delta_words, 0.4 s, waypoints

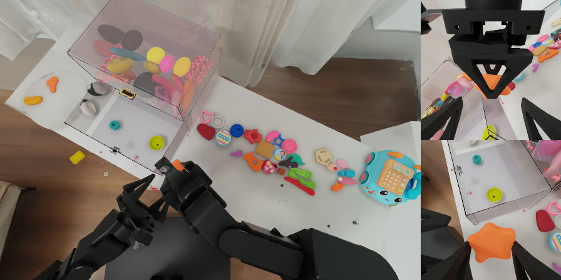R -84 514 41, -47 74 48, 72 0 69, 49. L -121 515 6, 66 8 74, 52 67 -54, 72. Camera 686, 1 97 24, 100 -1 0

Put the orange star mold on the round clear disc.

R right 0 close 6 L right 27 down 2 away 29 tipaway 1 open 2
